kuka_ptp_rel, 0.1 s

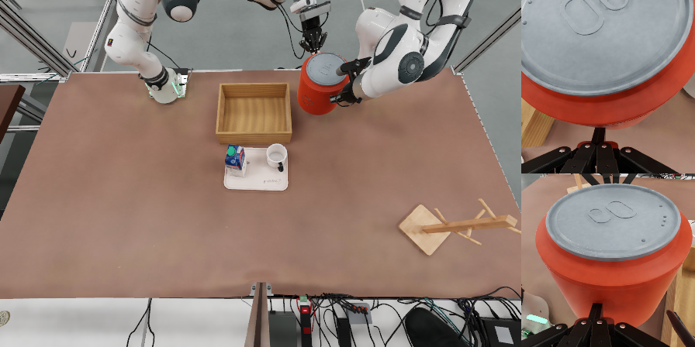R joints 75 42 36 -78 -73 106 112, 24 262 251, 66 29 -70, 36 -93 -5, 0. L joints -43 -23 19 -148 -15 106 141, 247 322 237, -44 -17 -88, -33 94 -2, 0. Camera 815 23 937, -33 -1 -94, 0 100 -2

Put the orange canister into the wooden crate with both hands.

R: PTP_REL {A1 -0.11, A2 -0.40, A3 0.08, A4 -0.17, A5 0.18, A6 -0.09, A7 -0.13}
L: PTP_REL {A1 -0.02, A2 0.03, A3 -0.09, A4 0.45, A5 -0.06, A6 -0.46, A7 -0.20}
L: GRIP(0.0)
